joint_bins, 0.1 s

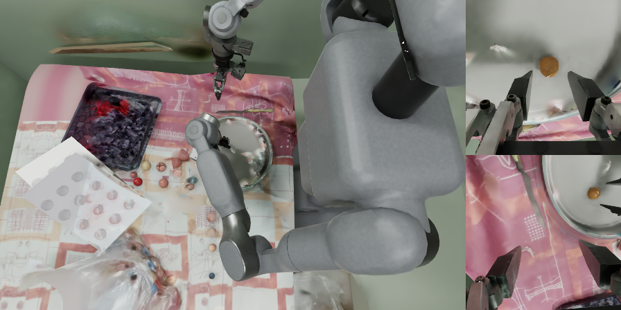R joints -133 -1 69 118 -41 34 -39, 299 -316 141, 8 21 -97, 23 95 22, 66. L joints 21 -84 46 -83 -150 -36 -77, 301 -160 40, -15 -27 -95, 87 -49 0, 39. Camera 261 208 1064, 0 -29 -96, -100 1 0

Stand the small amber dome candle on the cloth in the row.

128 128 128 128 128 128 128 195 129 128 128 129 128 129 130 110
